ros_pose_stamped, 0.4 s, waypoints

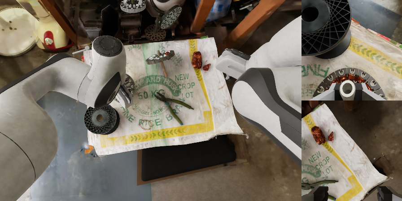R 580 -279 228, -1 0 -100, -50 -87 0, 61. L 606 141 88, -11 15 -98, 81 59 0, 12. Camera 415 3 753, 21 0 -98, -2 -100 0
right_pose: {position: {x: 0.5798, y: -0.2792, z: 0.2282}, orientation: {x: -0.966, y: 0.260, z: 0.003, w: 0.000}}
right_gripper: {position: 0.0612}
left_pose: {position: {x: 0.6063, y: 0.1412, z: 0.0880}, orientation: {x: -0.451, y: -0.888, z: -0.043, w: 0.082}}
left_gripper: {position: 0.0118}

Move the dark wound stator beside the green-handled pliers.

right_pose: {position: {x: 0.5799, y: -0.2792, z: 0.2283}, orientation: {x: -0.966, y: 0.259, z: 0.003, w: 0.000}}
right_gripper: {position: 0.0628}
left_pose: {position: {x: 0.5843, y: 0.0765, z: 0.1205}, orientation: {x: -0.444, y: -0.892, z: -0.040, w: 0.082}}
left_gripper: {position: 0.0000}
